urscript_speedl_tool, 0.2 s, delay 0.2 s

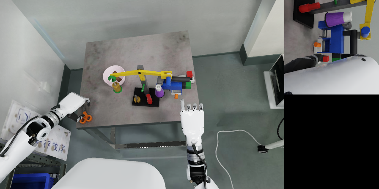R 46 742 334, -37 34 86, 1 -93 37, 35, tips -39 122 190, -44 175 208, -50 121 152, -70 125 143, -91 130 136. L -395 835 374, 27 96 10, 44 -22 87, 42, tips 21 90 202, 22 167 214, 33 118 159, 55 122 155, 77 127 151. Camera 908, -13 88 46, 99 15 0

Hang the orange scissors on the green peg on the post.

speedl(in_tool([-0.021, 0.003, -0.009, 0.09, 0.31, 0.61]), a=5) # right
rq_move(154) # right
set_thumb([0.000, 0.000, 0.000]) # right
set_index([0.000, 0.000, 0.000]) # right
set_middle([0.000, 0.000, 0.000]) # right
set_ring([0.000, 0.000, 0.000]) # right
set_little([0.000, 0.000, 0.000]) # right
speedl(in_tool([0.054, -0.044, 0.042, 0.18, -0.48, -0.43]), a=5) # left
rq_move(132) # left
set_thumb([0.000, 0.000, 0.000]) # left
set_index([0.000, 0.000, 0.000]) # left
set_middle([0.000, 0.000, 0.000]) # left
set_ring([0.000, 0.000, 0.000]) # left
set_little([0.000, 0.000, 0.000]) # left
